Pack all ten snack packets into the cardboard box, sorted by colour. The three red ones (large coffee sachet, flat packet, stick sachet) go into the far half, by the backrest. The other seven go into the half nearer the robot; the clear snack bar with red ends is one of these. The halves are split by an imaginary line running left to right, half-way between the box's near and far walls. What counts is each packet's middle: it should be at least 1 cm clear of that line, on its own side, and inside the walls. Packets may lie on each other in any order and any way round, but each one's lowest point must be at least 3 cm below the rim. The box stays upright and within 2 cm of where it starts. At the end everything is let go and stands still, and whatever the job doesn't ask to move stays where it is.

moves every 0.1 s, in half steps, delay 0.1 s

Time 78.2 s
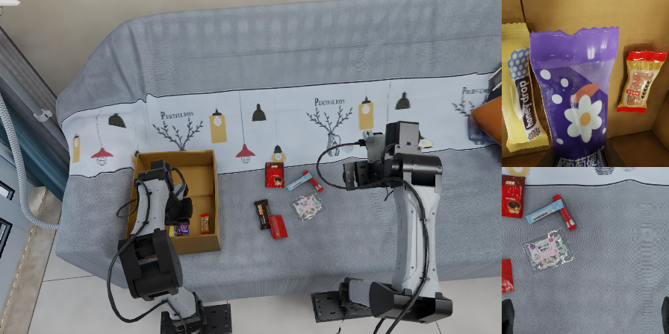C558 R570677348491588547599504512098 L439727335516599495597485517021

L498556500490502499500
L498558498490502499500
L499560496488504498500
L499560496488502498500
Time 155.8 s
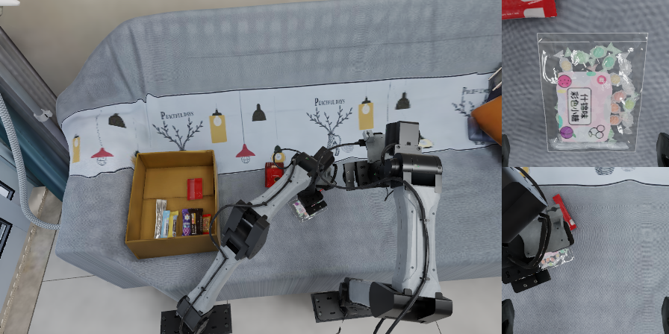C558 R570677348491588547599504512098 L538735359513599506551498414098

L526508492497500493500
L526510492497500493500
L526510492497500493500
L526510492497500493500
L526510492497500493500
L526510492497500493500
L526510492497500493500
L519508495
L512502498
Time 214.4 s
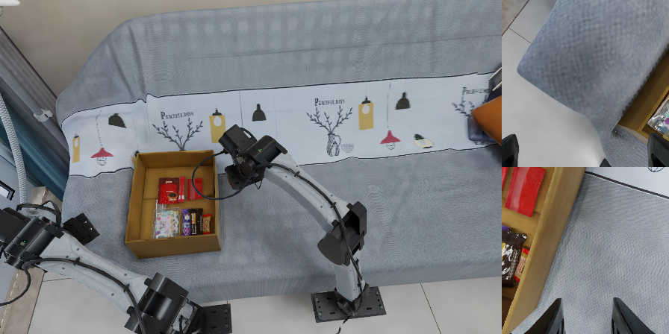C558 R486698357471592525588515546033 L383682307472588538573494568086

R503506494
R503504494
R503504494
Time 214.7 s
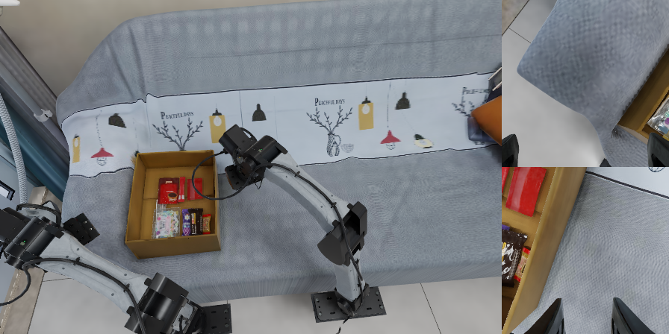C558 R486698357471592525588515546033 L383682307472588538573494568086

done
